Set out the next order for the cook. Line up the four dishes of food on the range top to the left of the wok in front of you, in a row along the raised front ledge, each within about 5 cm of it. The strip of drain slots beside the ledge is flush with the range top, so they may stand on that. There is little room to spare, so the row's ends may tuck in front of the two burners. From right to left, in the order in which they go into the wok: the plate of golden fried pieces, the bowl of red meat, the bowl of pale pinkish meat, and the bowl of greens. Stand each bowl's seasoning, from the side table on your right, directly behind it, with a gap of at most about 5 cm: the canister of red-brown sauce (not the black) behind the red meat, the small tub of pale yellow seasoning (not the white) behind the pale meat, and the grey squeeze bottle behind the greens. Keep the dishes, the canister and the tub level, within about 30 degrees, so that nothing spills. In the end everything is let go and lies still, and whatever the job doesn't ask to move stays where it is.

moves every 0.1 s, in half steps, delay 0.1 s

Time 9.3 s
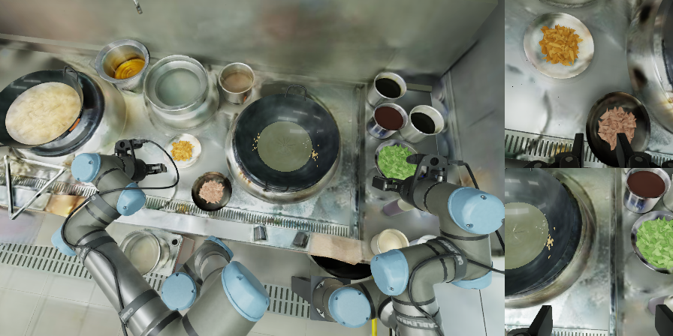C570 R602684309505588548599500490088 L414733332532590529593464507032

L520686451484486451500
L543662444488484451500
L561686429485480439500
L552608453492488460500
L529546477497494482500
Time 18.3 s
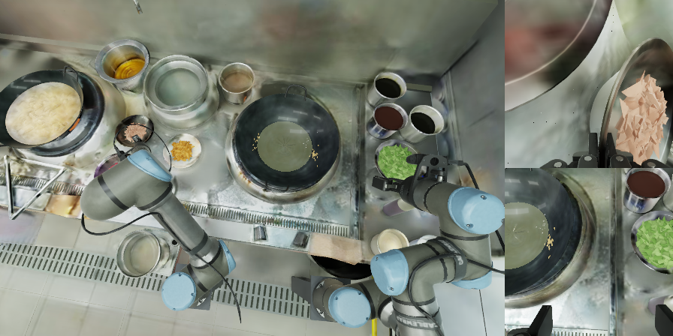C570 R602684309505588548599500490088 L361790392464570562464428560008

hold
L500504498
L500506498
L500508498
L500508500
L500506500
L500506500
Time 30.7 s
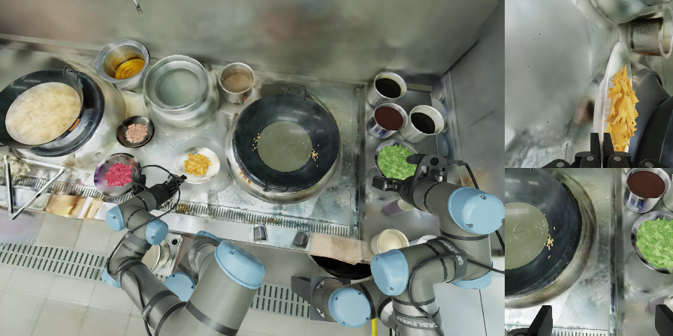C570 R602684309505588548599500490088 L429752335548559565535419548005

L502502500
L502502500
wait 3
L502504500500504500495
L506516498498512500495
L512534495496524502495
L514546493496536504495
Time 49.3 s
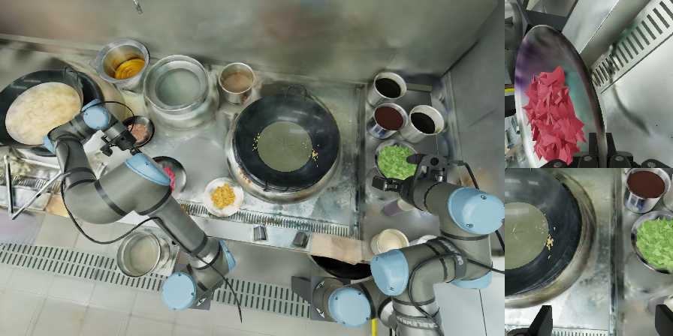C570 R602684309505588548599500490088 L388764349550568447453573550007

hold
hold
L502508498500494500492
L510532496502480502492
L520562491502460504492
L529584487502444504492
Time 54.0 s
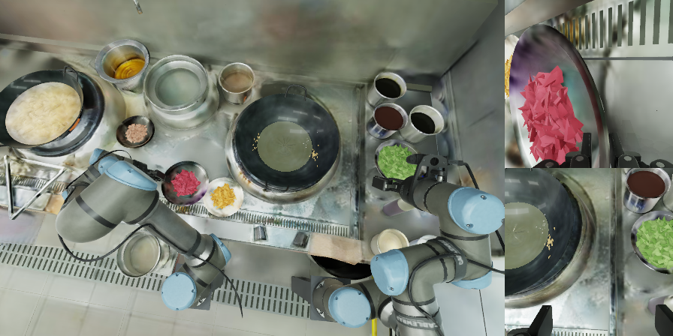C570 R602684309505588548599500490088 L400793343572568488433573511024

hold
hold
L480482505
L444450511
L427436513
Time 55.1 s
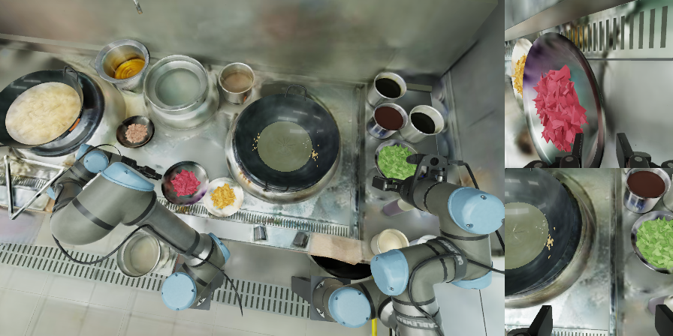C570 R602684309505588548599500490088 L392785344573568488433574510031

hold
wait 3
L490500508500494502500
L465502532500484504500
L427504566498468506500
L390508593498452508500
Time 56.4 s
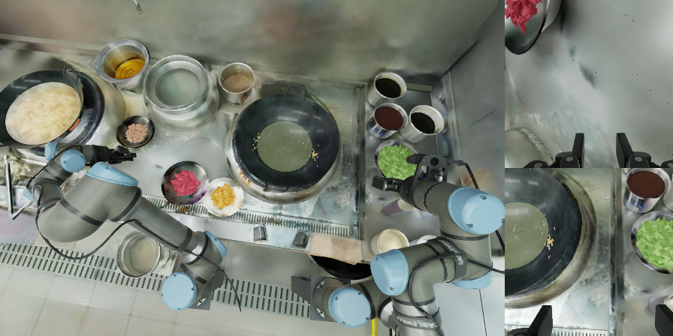C570 R602684309505588548599500490088 L354784372564573525432568473031

L357480573504446492500
L388484551504460492500
L429490531504476494500
L469500512502490498500
L492504502
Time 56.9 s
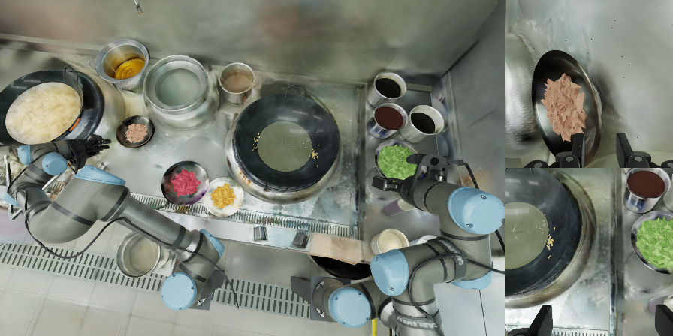C570 R602684309505588548599500490088 L328779386554570547447572455031

L500506500
L502506500
L502506500
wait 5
L523530519
L565584555
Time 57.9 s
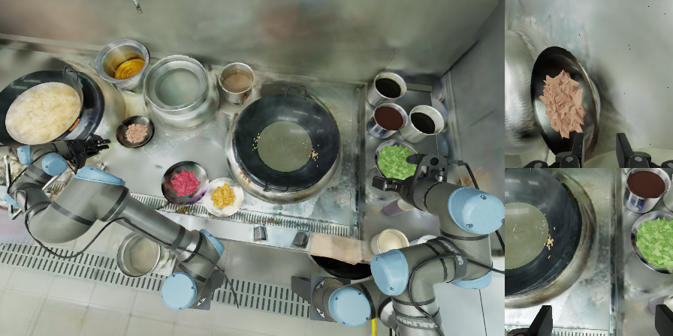C570 R602684309505588548599500490088 L328780386554570547447572455031

L587608568
L562574545
L523524513
hold
hold
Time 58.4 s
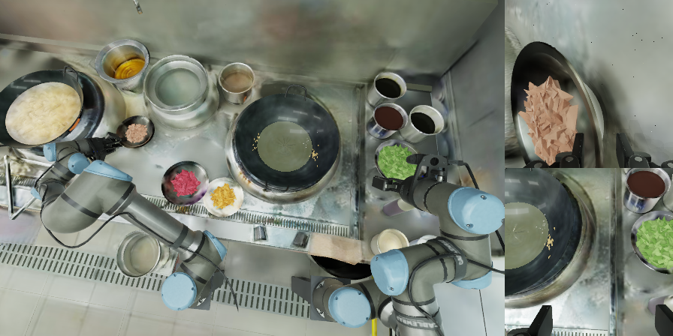C570 R602684309505588548599500490088 L339794395554569547447572455031

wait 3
L500498498500500500468
L500498498500500500468
L500498500500500500469
L498496500500500500485
L498496500500500500492
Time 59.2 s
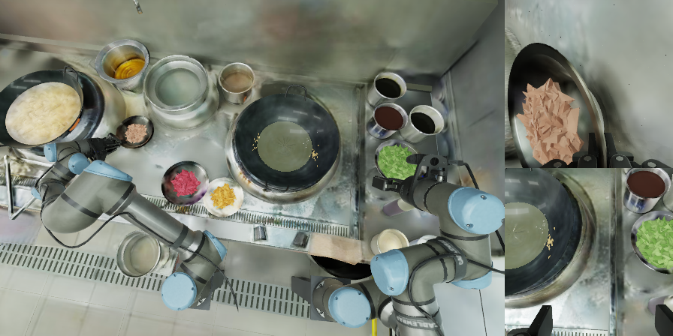C570 R602684309505588548599500490088 L339794395554569547448572455008

L498496500500500500492
L496498502500500502492
L496498502
L496498502
hold
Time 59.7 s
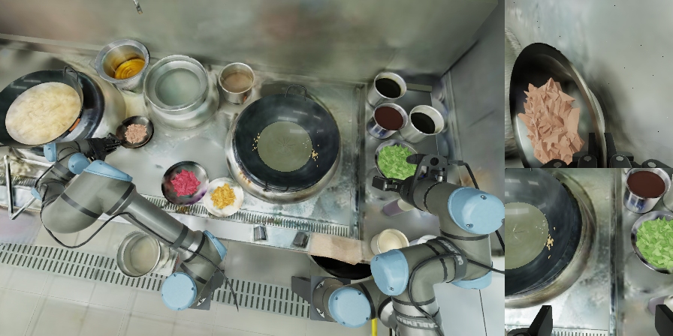C570 R602684309505588548599500490088 L339794395554570547447572454008

L500492498
L497476488500506500492
L497452476498512502492
L496428460498520502492
L498406450498526504492
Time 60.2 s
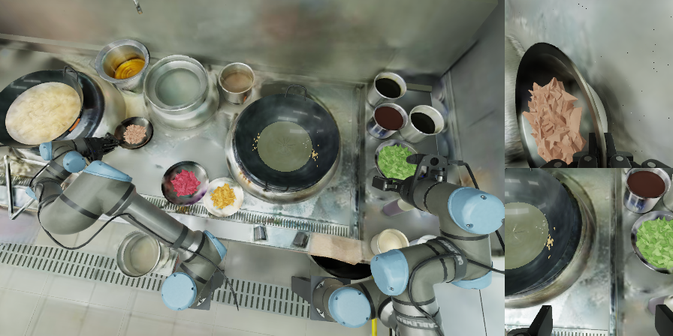C570 R602684309505588548599500490088 L339789392556570544445571456008

L503388440500530502492
L511378433500532502492
L519374429500532500492
L523378429502530498492
L523390435502526498492
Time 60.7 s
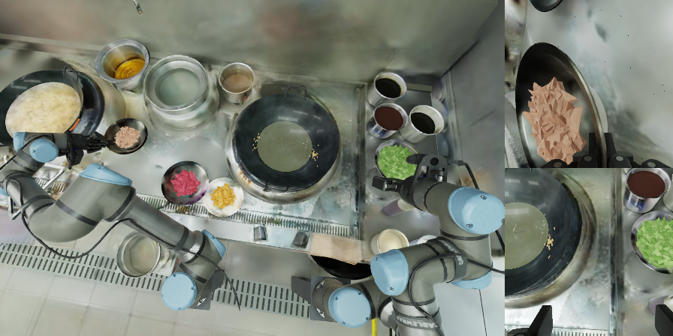C570 R602684309505588548599500490088 L341764378564571529436571470008

L522410447502520498492
L514442467502514498492
L507474486502506498492
L500494496
hold
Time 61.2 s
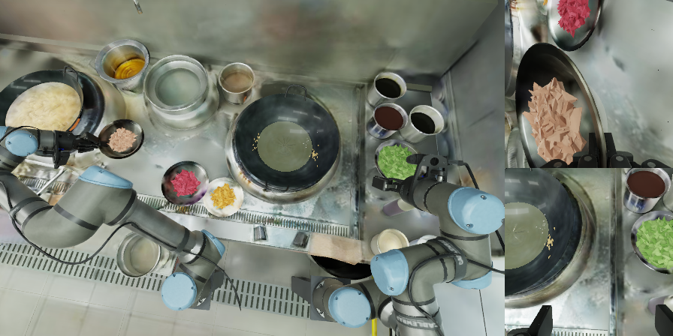C570 R602684309505588548599500490088 L344749369569569522434572479008

hold
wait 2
L502522490500506500492
L506574462498520502492
L510642423498540504492
L519690389498554502492
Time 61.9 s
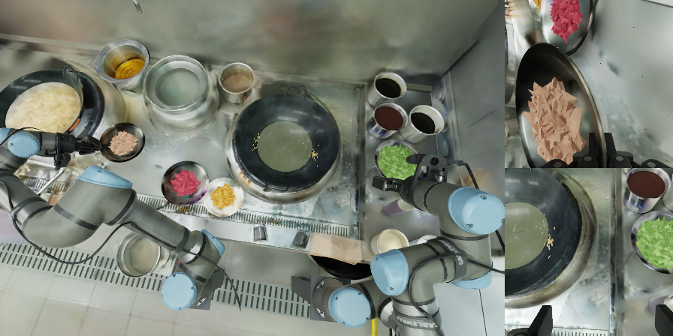C570 R602684309505588548599500490088 L345755366569570517432571484008

L526694377500560500492
L529666385500554496492
L522612419500540496492
L512554459500518496492
L505516488
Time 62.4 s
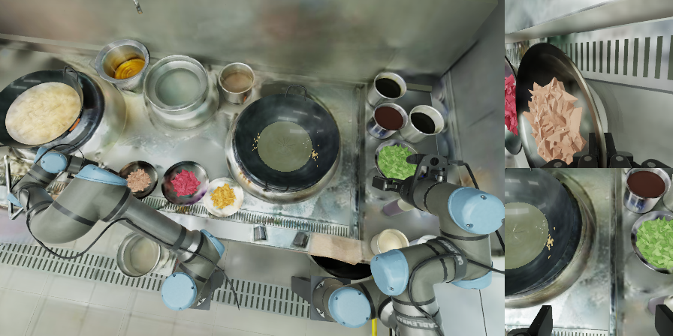C570 R602684309505588548599500490088 L349789343571570490431572510008

L504504498
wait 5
L500504500
L500506500
L500508500
L500506500
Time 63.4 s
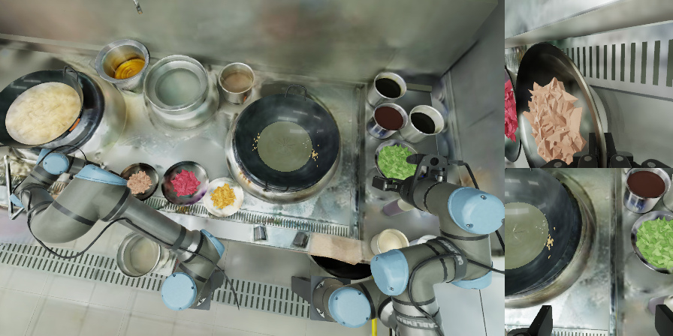C570 R602684309505588548599500490088 L349791342571569490432572511008

L500506500
L500506500
L500506500
L500506500
L500506500
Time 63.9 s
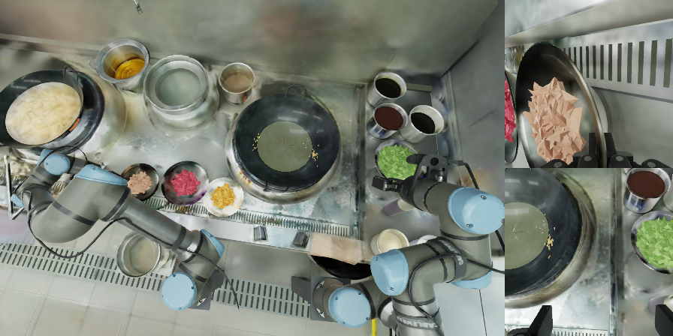C570 R602684309505588548599500490088 L349792342571569490432572511008

L500506500
hold
hold
hold
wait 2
L500500500500500500524
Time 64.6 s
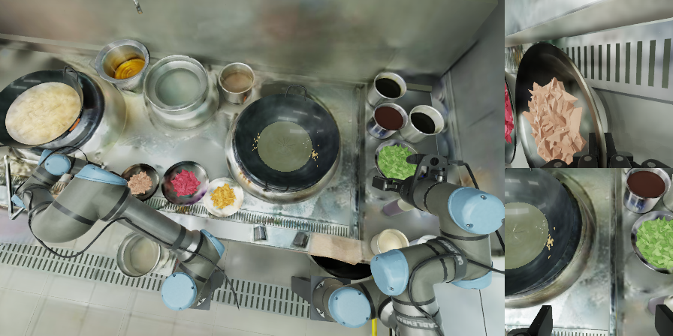C570 R602684309505588548599500490088 L349793342571569490432572511008

L500498500500500500524
L500498500500500500524
L500498500500500500513
hold
hold
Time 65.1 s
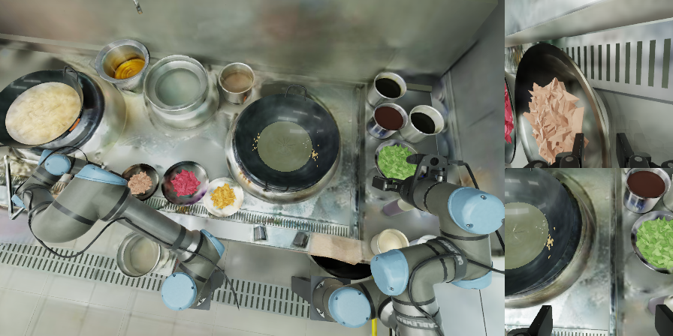C570 R602684309505588548599500490088 L350793342571569490432572511031

L480482505
L446450511
L429434513
L450456508
L482486503
L496500502
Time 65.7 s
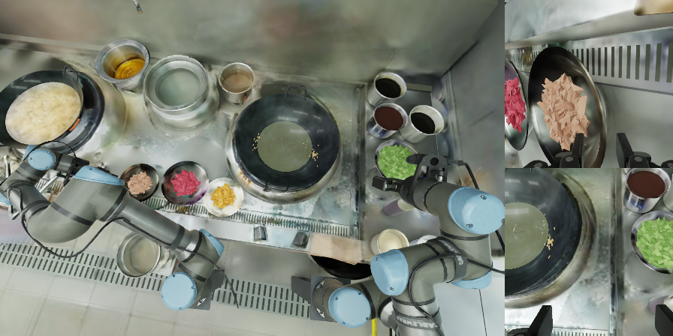C570 R602684309505588548599500490088 L341785344572569490432572510031

L496500502
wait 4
L507496512502504502500
L528484543508516504500
L564466587520530507500
L606444633532546508500
L652426667545560510500
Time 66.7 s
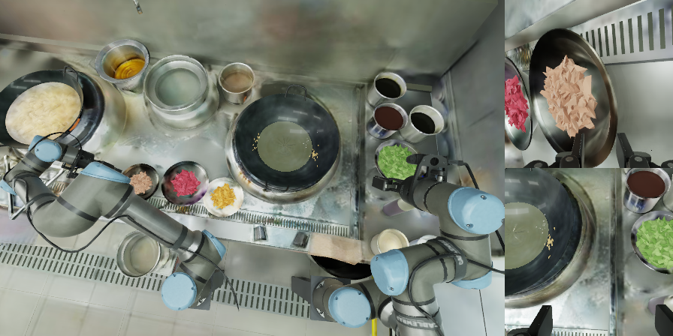C570 R602684309505588548599500490088 L347782353568572486432569524031

L697410689553574510500
L642436625536552506500
L672426624540558504500
L724410628546570502500
L706416614542562502500
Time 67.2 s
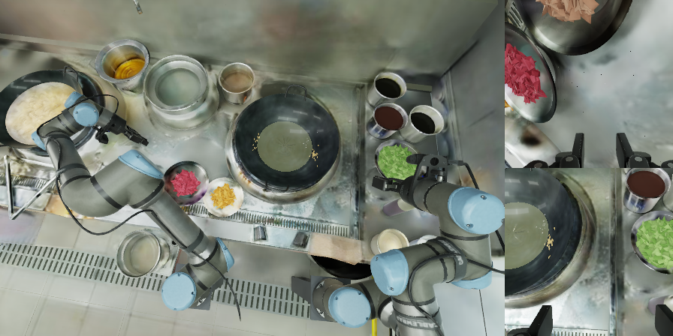C570 R602684309505588548599500490088 L391764391555581482458546578031

L727408595544566500500
L770396581550576498500
L748406570544568496500
L750402542542566494500
L777394517546572492500
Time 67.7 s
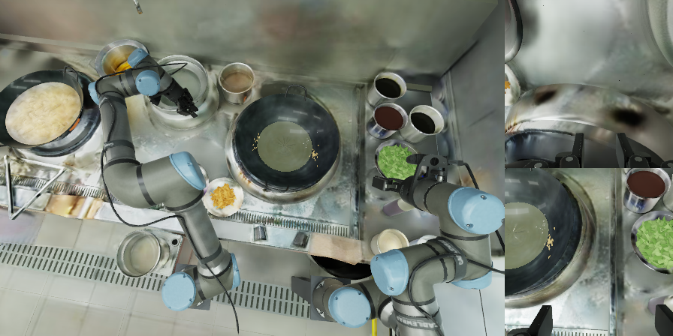C570 R602684309505588548599500490088 L438746407548586483501519598031

L753404512540566494500
L736406485538562492500
L739404465538564490500
L717416464534556490500
L682422453528548491500
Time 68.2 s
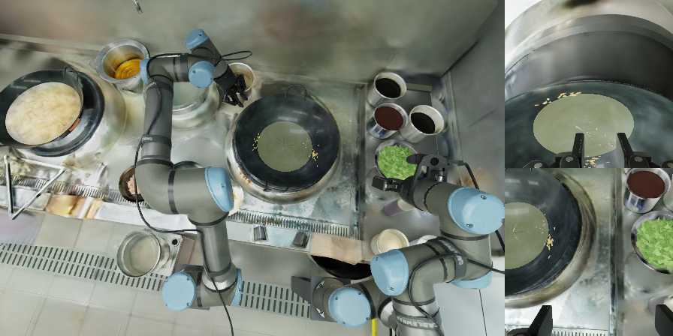C570 R602684309505588548599500490088 L496725406546588486551487585031

L662428446526544491500
L689420431527552489500
L614446453518532491500
L551474478508514496500
L514488493
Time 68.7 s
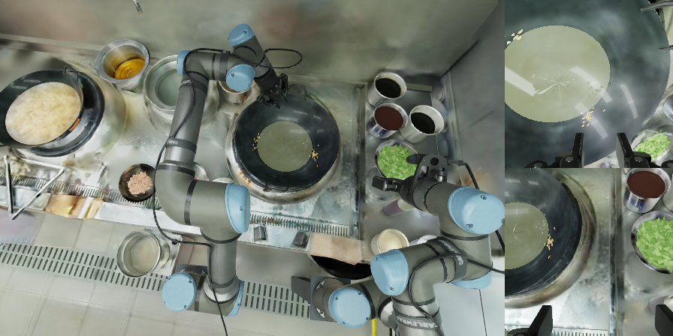C570 R602684309505588548599500490088 L528712396547587486573470562031

L502494498
L502496496
L502496496
L502498496
L500498498
hold
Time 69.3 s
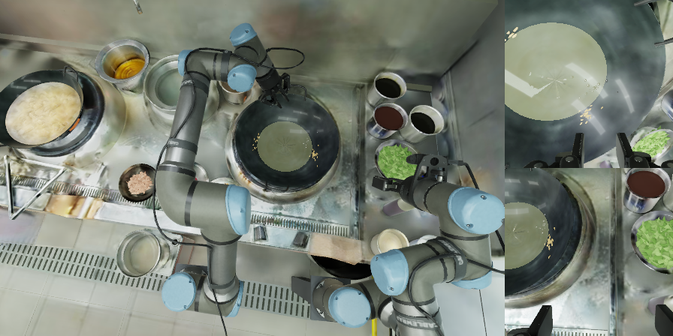C570 R602684309505588548599500490088 L529710395548587487573469561031

hold
L540514508506510498500
L645548519522534491500
L789594518541566480500
L735576509533554482500
L787596470539564478500
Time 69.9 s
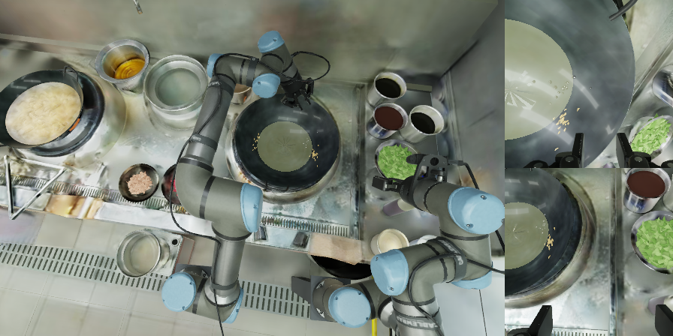C570 R602684309505588548599500490088 L559720397551585488582456537031

L819610425543572474500
L789600426537564476500
L728586409529552479500
L649558429519534485500
L629550436517528487500
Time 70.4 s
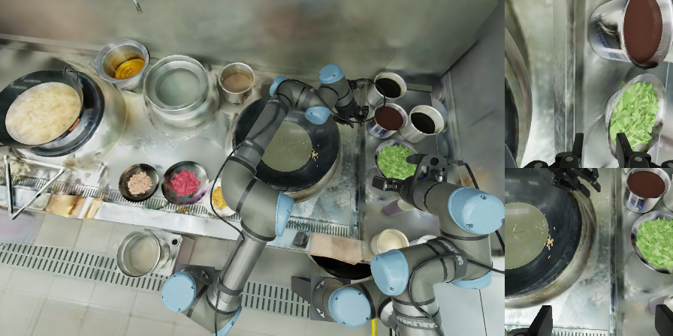C570 R602684309505588548599500490088 L616739383559580485579440487031

L533512484506508496500
hold
hold
hold
hold
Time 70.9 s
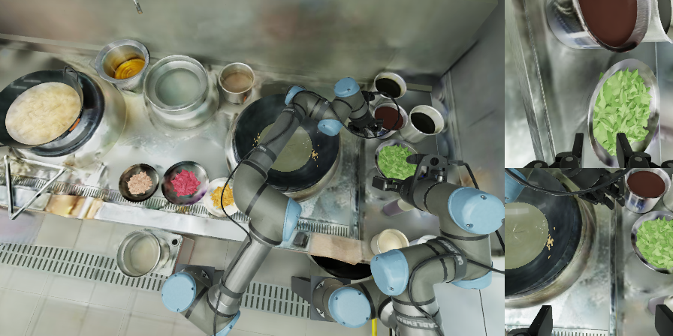C570 R602684309505588548599500490088 L626743378560578485575438477031

L515534481498502502500
L543596444496510506500
L555624425496512508500
L535590446496510506500
L509534482
L500508498
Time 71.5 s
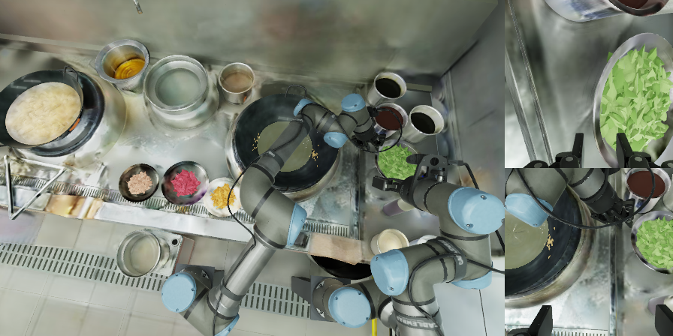C570 R602684309505588548599500490088 L633758368557580480575440474031

hold
hold
hold
hold
L526532495
L569590481
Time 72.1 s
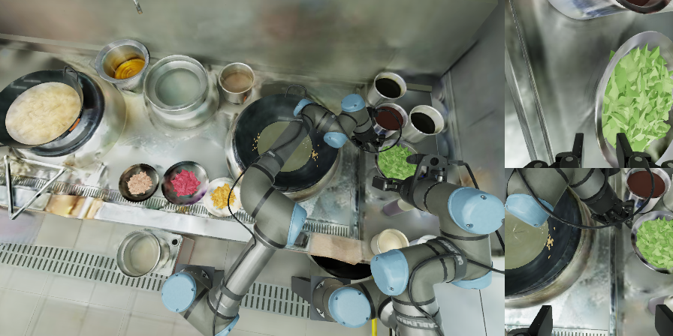C570 R602684309505588548599500490088 L633759368557580479575440474031

L589614472
L559578479
L518524493
hold
hold
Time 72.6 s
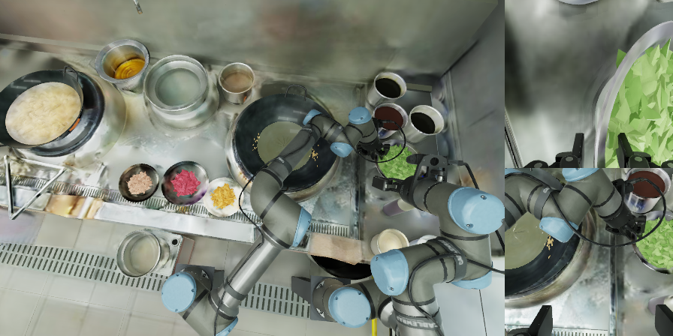C570 R602684309505588548599500490088 L645774365557580479575440474031

hold
L500498500500500500468
L500498500500500500468
L500498500500500500469
L500498500500500500485
L500498500500500500490
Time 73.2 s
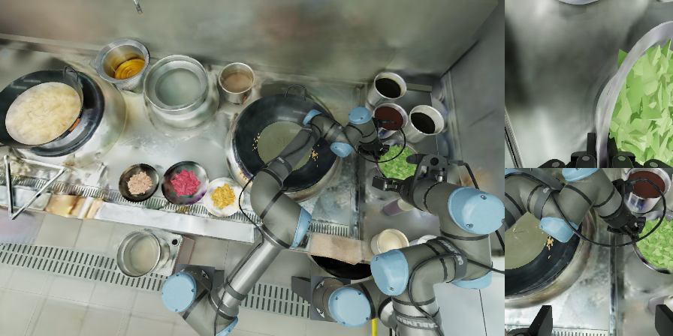C570 R602684309505588548599500490088 L645774365557580479575440474010

L500498500500500500490
L494472498500500500490
L479410489
L457334474
L438292459500500500491
L434298451500500500491
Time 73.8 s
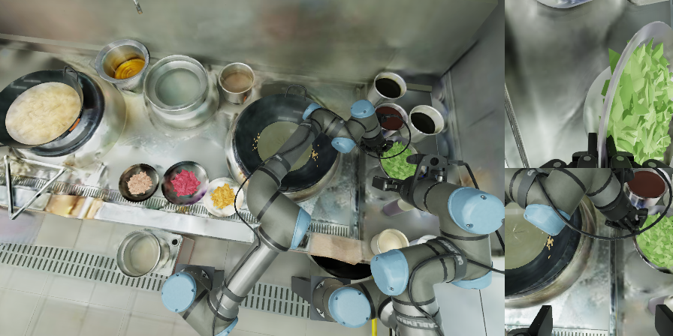C570 R602684309505588548599500490088 L638750361556580479576440474008

L448358458500500500492
L473432477
L492484494
hold
hold
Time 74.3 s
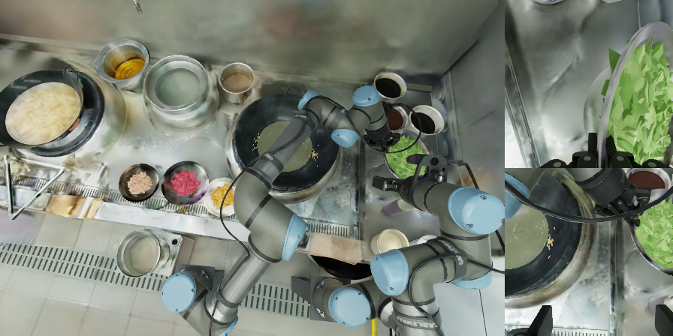C570 R602684309505588548599500490088 L632732356556580480576440474008

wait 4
L490500504
L463494518502506502492
L420484534502510504492
L378468546502518504492
L344458549502520504492
L322452544500524502492
L309446535498524500492
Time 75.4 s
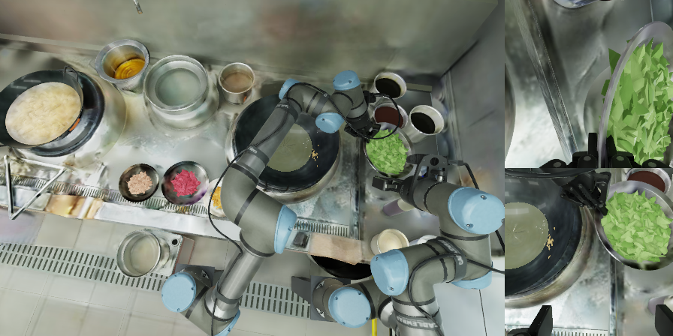C570 R602684309505588548599500490088 L609728365552582474574442465008

L307442523496526498492
L316442509496526494492
L334444496496524492492
L357450489498518492492
L393458485498514492492
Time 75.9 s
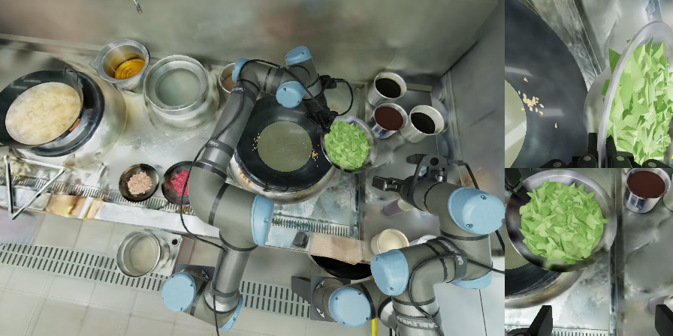C570 R602684309505588548599500490088 L565715368548579462563438453008

L433474487498508496492
L470488493
L492496496
L498498498
hold
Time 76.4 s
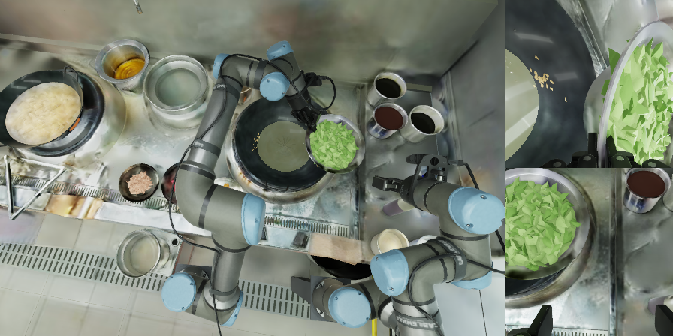C570 R602684309505588548599500490088 L557712367548577459560437451008

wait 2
L490500502500502500492
L464506510502506502492
L427512523504512504492
L388516535508518506492
L354516539508524508492
L324516536506530508492
L303512531502536508492
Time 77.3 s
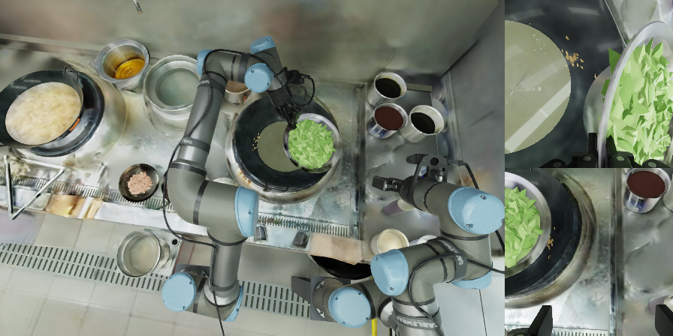C570 R602684309505588548599500490088 L535714372540581456556441442008

L289510524500540504492
L284504512496542502492
L286496500494542498492
L295490490490540496492
L309486483490538494492
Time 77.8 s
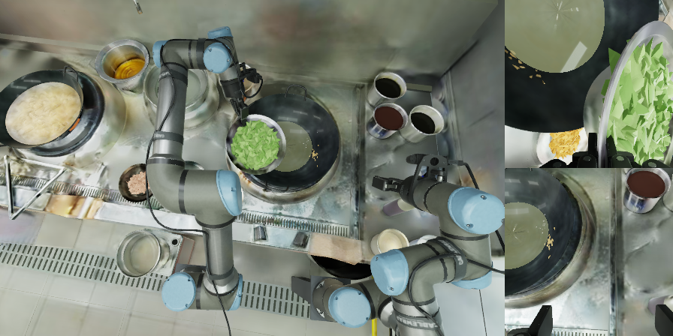C570 R602684309505588548599500490088 L488715374523580445536440428008

L331482478488534493492
L361482479490528492492
L395486481490522492492
L435492489494514496492
L470496495498506498492
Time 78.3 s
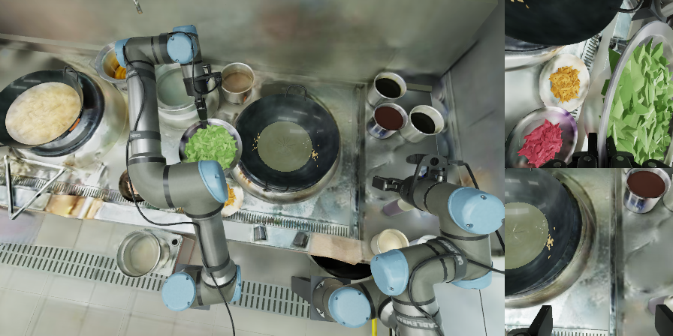C570 R602684309505588548599500490088 L455711369513574434516433428008

L492500500
hold
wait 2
L488506505500502500492
L455528518502508498492
L404558537506518498492
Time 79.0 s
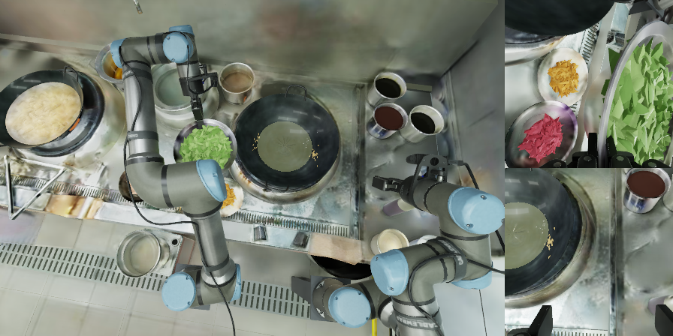C570 R602684309505588548599500490088 L452712370512574434514433427008

L350590551510528498492
L306614553510536500492
L270628549506542502492
L246634540502544504492
L231634525498546504492
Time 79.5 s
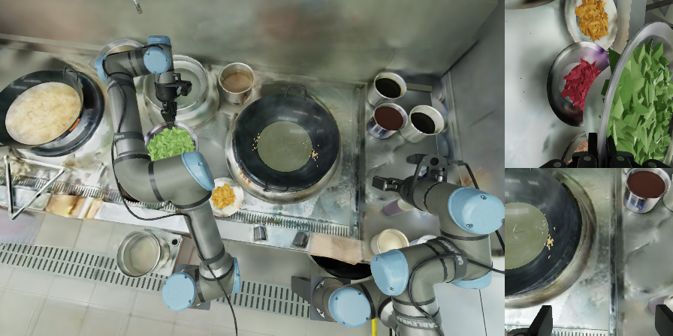C570 R602684309505588548599500490088 L413733380496578438495438422008

L228628505496544504492
L235618485490544504492
L254602468486538507492
L282586458484534507492
L322570454484526505492
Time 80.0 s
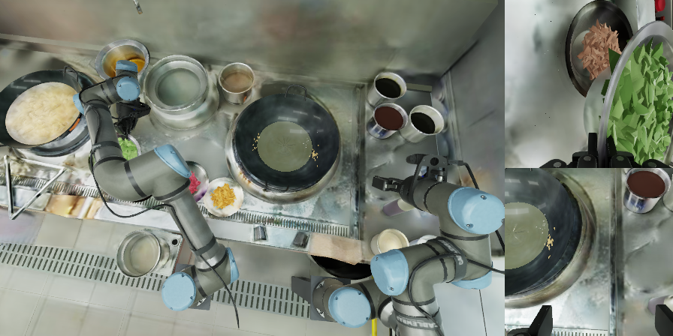C570 R602684309505588548599500490088 L355758379473575439473433431008

L366552458486520503492
L418534470490512502492
L463516486494506502492
L492508496
L498506500
